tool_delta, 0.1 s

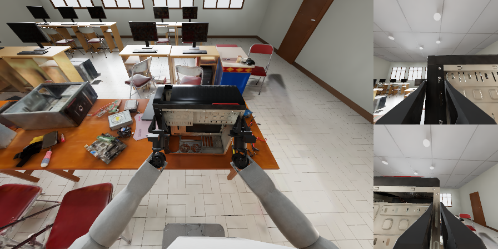R 262 416 402, 0 -70 72, 100 -1 -1, 15. L -135 416 405, 2 -68 74, 100 1 -1, 39. Base. Head 0 50. Camera 784, 0 76 65, 100 0 0

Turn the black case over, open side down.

R492500492499495501485 L497500499500499500461 B499500500 E500500
